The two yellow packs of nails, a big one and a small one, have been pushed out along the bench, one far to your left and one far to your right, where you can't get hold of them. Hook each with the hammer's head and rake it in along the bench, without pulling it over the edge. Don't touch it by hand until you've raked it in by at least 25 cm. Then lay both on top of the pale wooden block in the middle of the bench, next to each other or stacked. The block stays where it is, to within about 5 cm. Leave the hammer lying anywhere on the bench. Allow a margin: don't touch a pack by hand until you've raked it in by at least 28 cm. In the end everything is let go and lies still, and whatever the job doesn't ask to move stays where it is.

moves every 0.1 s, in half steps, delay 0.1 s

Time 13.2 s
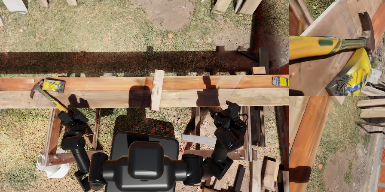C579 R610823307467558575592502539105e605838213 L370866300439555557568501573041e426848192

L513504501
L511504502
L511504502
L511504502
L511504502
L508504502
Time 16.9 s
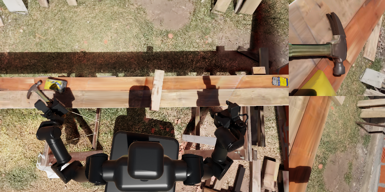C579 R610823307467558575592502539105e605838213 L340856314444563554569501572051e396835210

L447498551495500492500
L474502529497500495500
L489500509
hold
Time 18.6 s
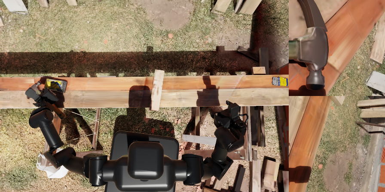C579 R610823307467558575592502539105e605838213 L323868331446567551568500573029e389825229

L498498501500500500480
L498498501500500500480
L500498500500500500480
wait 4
L503476501
L504456499
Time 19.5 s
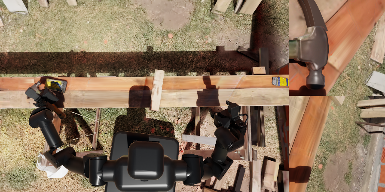C579 R610823307467558575592502539105e605838213 L323868331446568550568500573022e388825229

L523432506504502502490
L540416510508506505490
L578430514509512503490
L602450510508514505490
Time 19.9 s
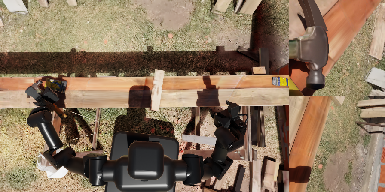C579 R610823307467558575592502539105e605838213 L330857331447567552570501571022e389826228

L625468512508516505490
L629474511508516505490e551552493
L634482511507518503490e555552500
L633482514506516501490
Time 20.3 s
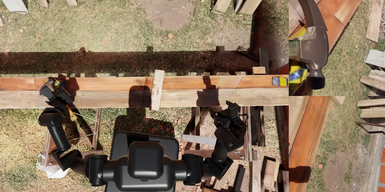C579 R610823307467558575592502539105e605838213 L355853332452565559578501563022e397834225

L633482514507516503490
L639488515506518501490
L639488512506518501490
L637490513506518501490
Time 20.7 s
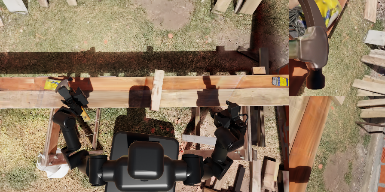C579 R610823307467558575592502539105e605838213 L382852334458563565584501554022e407842225

L639490512506518501490
L640492509504518499490
L640492509503520501490
L640490509502520499490
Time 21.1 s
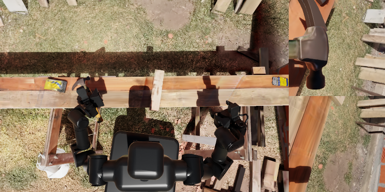C579 R610823307467558575592502539105e605838213 L409852335466562571590501543022e416847226

L641492508502518499490
L643492507502518499490
L642494505501518497490
L642492505501518497490
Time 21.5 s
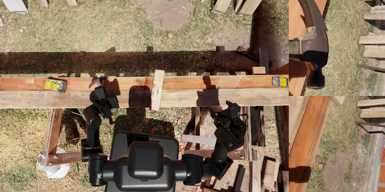C579 R610823307467558575592502539105e605838213 L436853336475563574595501532022e426850230

L642494505501518497490e539502530
L642496505501520497490e537498531
L642498505499520498490
L642496505499518498490
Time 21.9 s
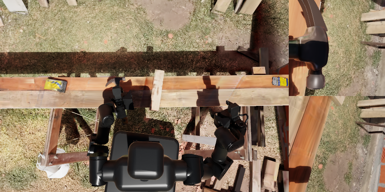C579 R610823307467558575592502539105e605838213 L464853336484564576598501519022e435850235

L636504504499516498490
L628512502499516498490
L606530502496514498490e518492524
L585542502496512498490e501492521
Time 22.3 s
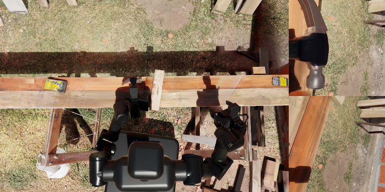C579 R610823307467558575592502539105e605838213 L489856336493565575600501508022e445850240

L548548504497506499490
L530546502
L511532502
L506524498e472496509
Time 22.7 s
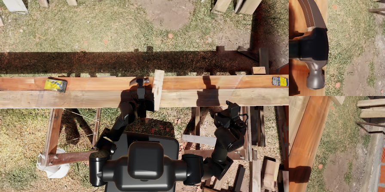C579 R610823307467558575592502539105e605838213 L498866337497567574600500505022e445849242

L503508501e475494514
L502500503
hold
hold
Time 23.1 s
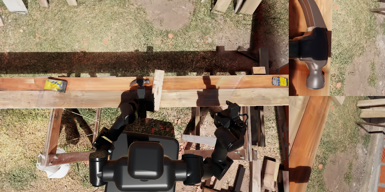C579 R610823307467558575592502539105e604839213 L498868337497567574600500505022e442849242

R474506515506502501500 L503500501500502500526
R447512532512506504500 L503500501500502500526
R410518549517508508500 L503500501500500500522
R392518558522508507500 L503502498498500501507e483492514
R375520565524506508500 L498474494e484490520
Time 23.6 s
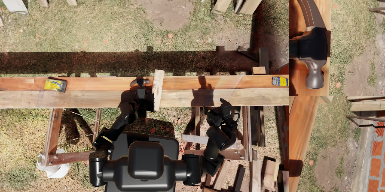C579 R599826314472550582595500533105e592845216 L499868337497567574600500504046e441849243

R373520569525508510500 L491448494
R369522566524508511500 L471434495503492498500
R368524565522508512500 L450438499504484499500
R369534545513508508494 L415462505504476499500
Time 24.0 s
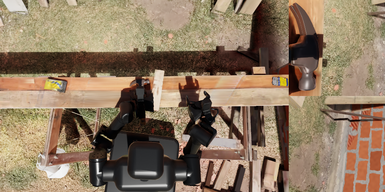C579 R576829329477533592597500525105e567853216 L495858336493566575600501508046e439848245

R371544529502508503494 L391484512506470501500
R361548510489504502484 L369502516507464503500
R357546497481504500487 L368504514507464500500
R355542490475504498479 L366508514506464501500
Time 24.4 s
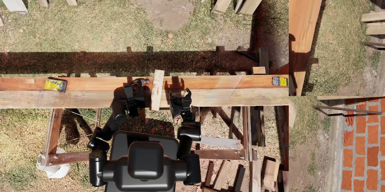C579 R553838334485534593599501516094e562853211 L473855339477562575596501529046e433848242

R355536487475504498485 L367506515507464503500
R358532487476504496479 L367508515507464503500e490506473
R363538487473506496485 L367510515506464501500e501508476
R363542487471506495479 L366510511503462498500
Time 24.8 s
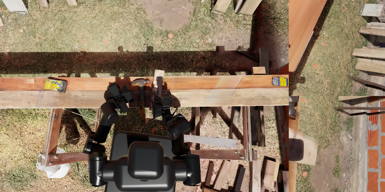C579 R527846331490550586600502510070e559853221 L446855342457557570586501551046e428848237

R360544486470508494486e496482600 L363506510503460498500
R374542487472506494485e492478591 L364504508499460496514
R394538488477504494491e489478579 L364502503496458493514e514496522
R443520497490500495494 L364494503496456491523e520494535
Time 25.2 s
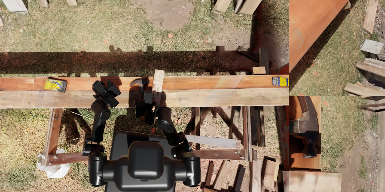C579 R504853328497565576600502503050e558850235 L419857344441558557569499573054e427848237

R482504502 L366496499495456489516
L363494499494456487523
Re530492521 L366494499494456487516
Re535490525 L371494500495458489522
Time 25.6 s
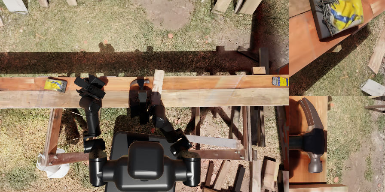C579 R499855328497567574600501503047e558849240 L391856344431564534544499590080e428845245

L379496500494460487514
L399496499495466489516
L419494500499472491510
Re525492517 L457498500499486496506
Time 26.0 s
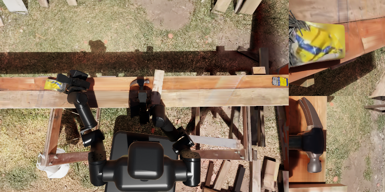C579 R499855328497567575600500504047e561848243 L369856343430570514520500598101e427838257

Re525492517 L484496501
hold
L499496503
L499496503
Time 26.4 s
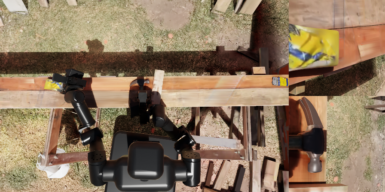C579 R499855328498567574600500503047e563847244 L365856343430570511516500599105e426836259

L499496503
hold
hold
hold
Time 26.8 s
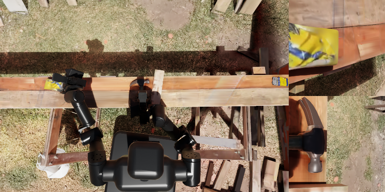C579 R499855328497567574600500503047e564847245 L365855344430571511516500599105e425836259

hold
R498512508
R496524519
R498536525
R498542530e521490517
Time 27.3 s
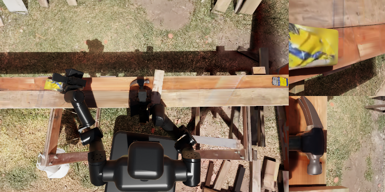C579 R499858331497567574600500503047e564847246 L365855344430571511516500599105e425836259

R499542527e523488521
R500538526
R499530520500498500495
R500526514500498500495
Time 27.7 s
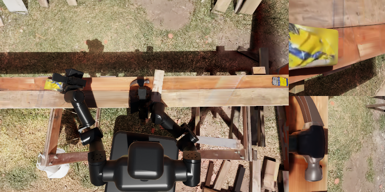C579 R498865336497567574600500504046e567845248 L365855344430571511516500599105e425836259

R500514507500498500460
R501506502499500498460
R500500500500500500468
R501500502500500500479
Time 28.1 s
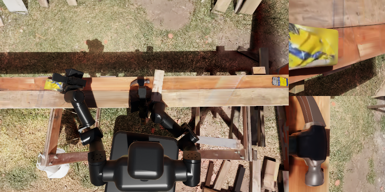C579 R498868337497567574600500504021e568845249 L365855344430571511516500599105e425836259

R501500502500500500479
R501500502502500499479
hold
hold
hold
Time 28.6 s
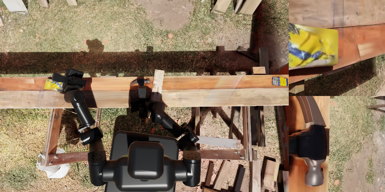C579 R498868337497567574600500504021e568845249 L365855344430571511516500599105e425836259

hold
R504478499
R506458498
R527434501503506501490
R545418507507512503490
R580428505509518503490
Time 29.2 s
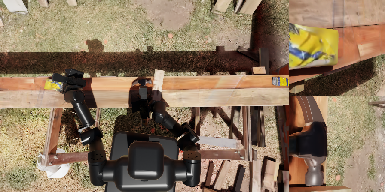C579 R503862336500568574600498502021e569844249 L365855344430571511516500599105e425836259

R606444502509522503490e557498482
R629466500506526501490e566500469
R633474499506526501490
R638484499506528501490
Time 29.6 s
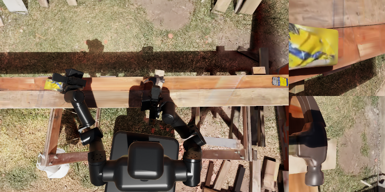C579 R524853336511565575599499487021e579844245 L365855344430571511516500599105e425836259

R639488498506528501490
R639490498504528499490e534506447
R640490499504528499490e521508448
R639492498504530502490
